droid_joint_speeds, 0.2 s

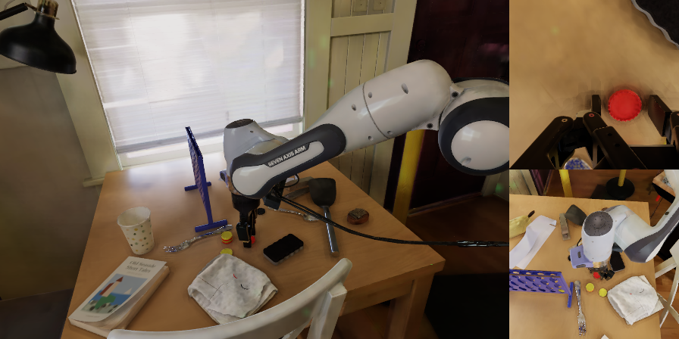R joints -6 67 0 -55 0 122 -19, 776 -69 11, -1 1 -100, -25 97 1, 50. Camera 418 521 595, 43 -77 -47, -89 -45 -7

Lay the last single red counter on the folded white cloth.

[0.00, 0.00, 0.00, 0.00, 0.00, 0.00, 0.00, 0.43]
